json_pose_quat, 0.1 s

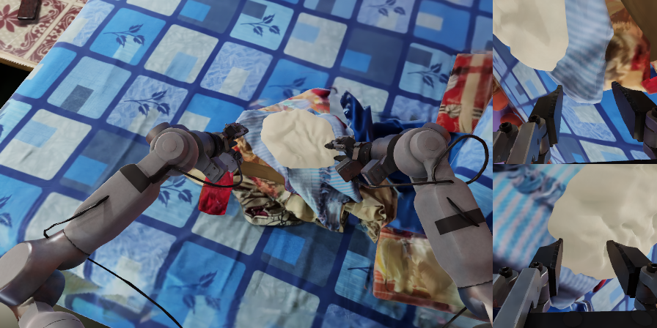R 685 24 164, 33 51 -79, 26 76 59, 42. L 647 265 170, 68 -20 -71, -57 46 -68, 43. Camera 147 72 1076, 42 15 -89, 33 -94 0
{"right": {"position": [0.685, 0.024, 0.164], "rotation": [0.123, 0.177, 0.931, 0.296], "gripper": 0.042}, "left": {"position": [0.647, 0.265, 0.170], "rotation": [0.270, -0.442, 0.811, -0.271], "gripper": 0.043}}

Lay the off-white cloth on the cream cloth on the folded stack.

{"right": {"position": [0.686, 0.029, 0.153], "rotation": [0.122, 0.176, 0.932, 0.293], "gripper": 0.000}, "left": {"gripper": 0.042}}
